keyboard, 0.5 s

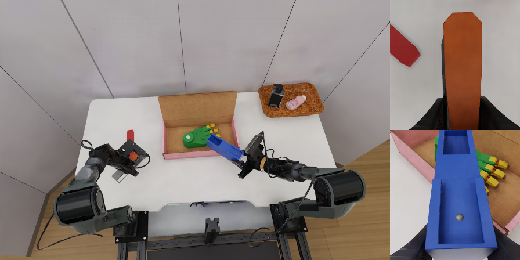R 155 926 381, -65 59 49, 60 0 80, 45. L -300 945 356, 13 97 19, 78 2 -62, 31. Camera 1051, -2 88 48, 100 2 0

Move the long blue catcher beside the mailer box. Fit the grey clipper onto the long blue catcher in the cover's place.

R> a39 f21 s34 q19 x45 L> d57 r11 s18 k1 e21 x31
